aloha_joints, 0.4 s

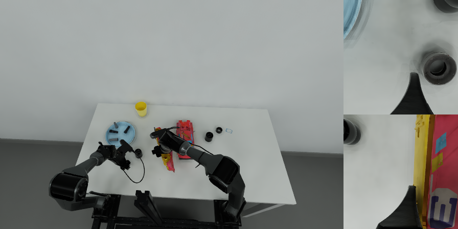R joints 55 109 -84 -8 61 33, 257 15 127, 21 5 -98, 39 -92 4, 64. L joints -8 82 -30 -12 36 38, 213 249 43, 13 -10 -99, -62 -78 0, 56. Camera -134 -39 1023, 57 3 -82, 5 -100 -1
[-0.144, 1.422, -0.530, -0.203, 0.625, 0.670, 0.56, 0.963, 1.900, -1.464, -0.146, 1.062, 0.582, 0.64]

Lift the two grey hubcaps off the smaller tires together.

[-0.145, 1.415, -0.537, -0.196, 0.637, 0.668, 0.56, 0.935, 2.005, -1.504, -0.024, 1.082, 0.767, 0.51]
